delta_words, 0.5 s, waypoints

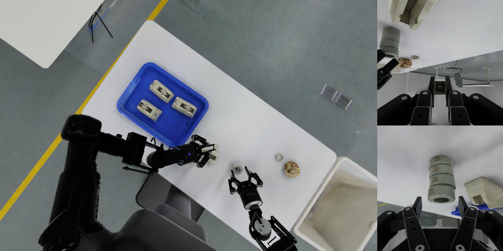R 227 925 -171, -17 71 69, -97 1 -24, 61. L 97 855 -62, 81 57 15, -18 1 98, 17. Camera 1003, 0 100 3, 100 0 0

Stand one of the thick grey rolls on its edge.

R left 2 down 6 tipaway 0 close 61 L right 0 close 6
